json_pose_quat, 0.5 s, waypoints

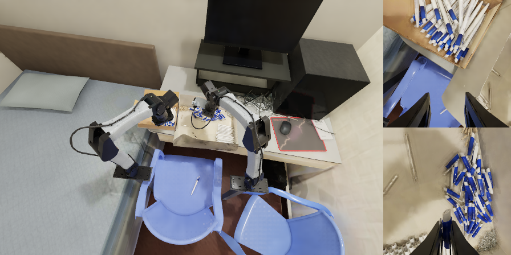R 358 -56 406, 22 18 -96, 95 -24 18, 12. L 259 172 443, 29 4 -96, 51 -85 12, 39. Camera -194 -7 1210, 48 3 -87, 10 -100 2
{"right": {"position": [0.358, -0.056, 0.406], "rotation": [0.002, -0.774, -0.616, -0.146], "gripper": 0.012}, "left": {"position": [0.259, 0.172, 0.443], "rotation": [0.020, 0.951, 0.271, 0.147], "gripper": 0.039}}

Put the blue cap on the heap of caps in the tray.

{"right": {"position": [0.421, -0.074, 0.376], "rotation": [-0.014, -0.805, -0.570, -0.164], "gripper": 0.000}, "left": {"position": [0.225, 0.154, 0.448], "rotation": [0.052, 0.956, 0.254, 0.136], "gripper": 0.040}}
